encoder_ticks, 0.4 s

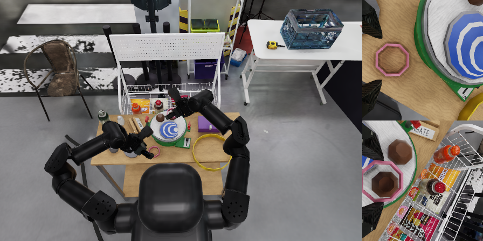R joints -87 -19 76 -64 -100 66 -22, 629 -1 247, 43 32 -84, 58 -81 -1, 67. L joints -77 57 -80 -117 92 67 11, 425 136 154, 24 -34 -91, -81 -59 0, 71. Camera -147 -31 1361, 54 -1 -84, -2 -100 1
1063,1837,2910,1322,907,2798,1800,67,1175,2695,1134,715,3100,2808,2171,71

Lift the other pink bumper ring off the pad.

1086,1760,2854,1169,735,2817,1595,61,1175,2695,1134,715,3100,2808,2171,70
